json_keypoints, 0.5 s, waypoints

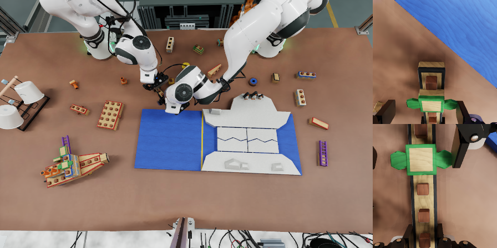R 278 -164 15, 0 1 -100, 65 -76 0, 32. L 342 -100 33, -40 -31 -86, 64 -77 -2, 80. Camera 826 30 936, -33 -2 -94, 0 100 -2
{"right": {"points": [277.5, -164.7, 134.8, 261.1, -144.1, 14.9, 294.7, -183.5, 14.7]}, "left": {"points": [390.5, -62.4, 136.3, 374.1, -137.8, 31.7, 310.3, -61.5, 34.1]}}

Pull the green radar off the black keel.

{"right": {"points": [277.2, -164.6, 134.7, 271.2, -156.2, 14.8, 284.2, -171.4, 14.7]}, "left": {"points": [392.0, -63.2, 136.0, 378.3, -139.4, 31.7, 314.0, -63.3, 32.1]}}
